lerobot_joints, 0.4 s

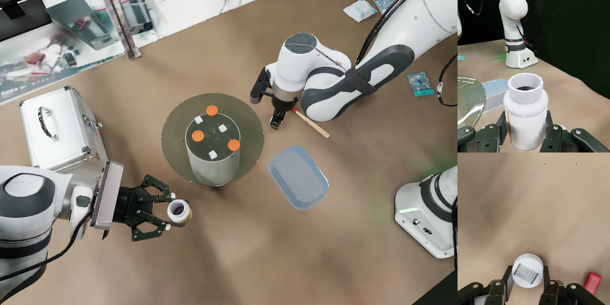R joints -7 23 29 -135 -22 152 5, 453 -311 20, -2 0 -100, 58 -82 -2, 38. L joints -19 5 -10 -136 -71 103 138, 281 104 241, -53 -76 -37, -82 57 0, 45. Camera 115 84 880, 34 -21 -92, -50 -86 1
{"right_j1.pos": -6.6, "right_j2.pos": 23.1, "right_j3.pos": 29.0, "right_j4.pos": -134.8, "right_j5.pos": -22.5, "right_j6.pos": 152.3, "right_j7.pos": 4.6, "right_grip.pos": 43, "left_j1.pos": -19.1, "left_j2.pos": 4.6, "left_j3.pos": -10.3, "left_j4.pos": -135.7, "left_j5.pos": -71.4, "left_j6.pos": 103.3, "left_j7.pos": 138.4, "left_grip.pos": 51}

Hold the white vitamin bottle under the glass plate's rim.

{"right_j1.pos": -4.9, "right_j2.pos": 24.1, "right_j3.pos": 26.8, "right_j4.pos": -133.7, "right_j5.pos": -24.5, "right_j6.pos": 153.8, "right_j7.pos": 8.0, "right_grip.pos": 66, "left_j1.pos": -19.1, "left_j2.pos": 4.6, "left_j3.pos": -10.3, "left_j4.pos": -135.7, "left_j5.pos": -71.4, "left_j6.pos": 103.3, "left_j7.pos": 138.4, "left_grip.pos": 6}
